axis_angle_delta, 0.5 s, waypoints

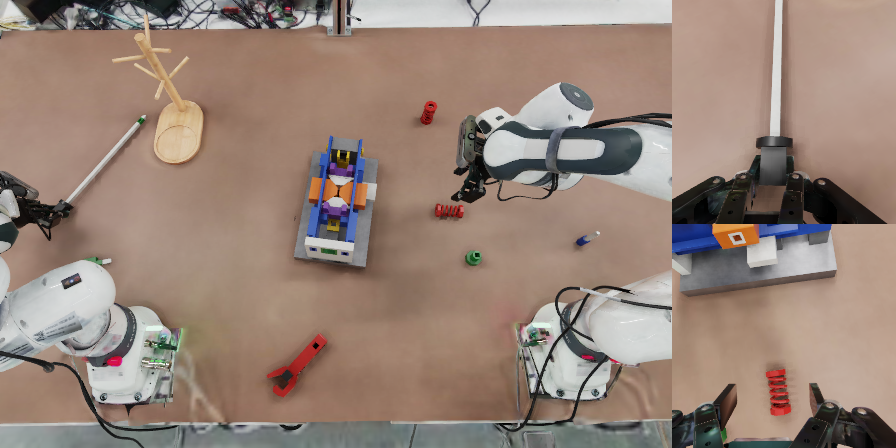R 340 -277 143, -3 32 -95, 97 -21 -10, 70. L 326 782 23, 40 -23 -89, -49 -87 0, 24. Camera -86 22 1039, 34 0 -94, -1 -100 0

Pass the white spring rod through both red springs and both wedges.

right position: -1.6 0.0 -3.8; rotation: -0.38 -0.51 0.78 10.0; gripper: 7.0
left position: 0.0 0.1 0.1; rotation: -0.65 -0.49 0.58 0.2; gripper: 0.0
